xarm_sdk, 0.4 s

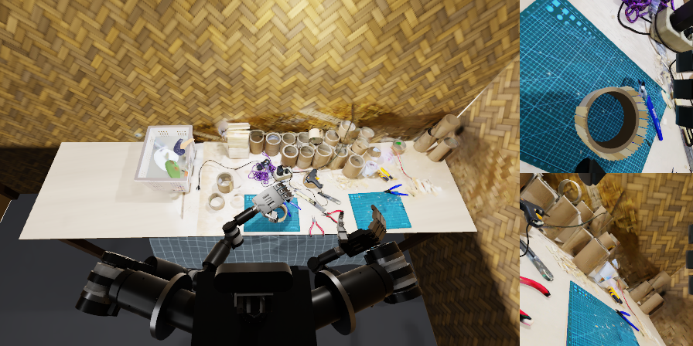R 342 -475 209, 93 -1 -38, 0 100 -2, 114, tips -112 -40 144, -162 -174 130, -136 -195 131, -109 -214 123. L 420 -131 95, 1 0 -100, 96 -30 1, 101, tips -109 48 141, -149 161 134, -124 182 134, -98 201 126. Camera -106 -2 1378, 51 -3 -86, -3 -100 2
right.set_servo_cartesian([342.1, -474.7, 208.7, -176.8, 67.9, -177.0])
right.set_gripper_position(850)
right.move_thumb(-111.6, -40.4, 144.2)
right.move_index(-161.6, -173.7, 130.4)
right.move_middle(-135.7, -194.9, 130.8)
right.move_ring(-109.2, -214.0, 122.8)
left.set_servo_cartesian([419.6, -130.5, 95.4, 179.5, -0.1, 72.8])
left.set_gripper_position(756)
left.move_thumb(-109.1, 48.5, 141.4)
left.move_index(-149.5, 161.5, 133.8)
left.move_middle(-123.7, 181.9, 134.1)
left.move_ring(-98.0, 201.1, 126.1)

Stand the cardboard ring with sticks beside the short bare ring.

right.set_servo_cartesian([341.1, -472.5, 207.4, -176.6, 67.8, -176.7])
right.move_index(-160.9, -172.9, 130.9)
right.move_middle(-135.6, -194.8, 130.9)
right.move_ring(-109.1, -213.8, 122.9)
left.set_servo_cartesian([417.9, -131.9, 64.7, 179.9, -0.2, 72.6])
left.set_gripper_position(752)
left.move_thumb(-108.5, 48.7, 141.3)
left.move_index(-149.7, 161.7, 133.7)
left.move_middle(-123.9, 182.2, 134.0)
left.move_ring(-98.0, 201.0, 126.1)
